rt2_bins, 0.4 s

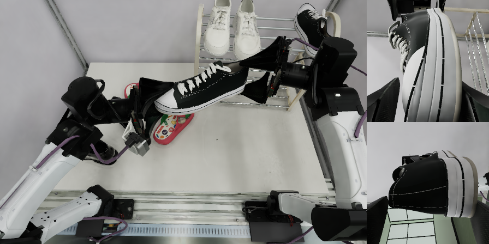R 255 -127 460, 33 94 -8, -5 -7 -100, 87. L 205 56 441, 8 -100 3, -6 -3 -100, 55. Camera -119 15 861, 51 1 -86, 2 -100 -1

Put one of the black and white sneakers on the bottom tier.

0 125 119 127 128 128 127 1 129 128 126 128 127 128 216
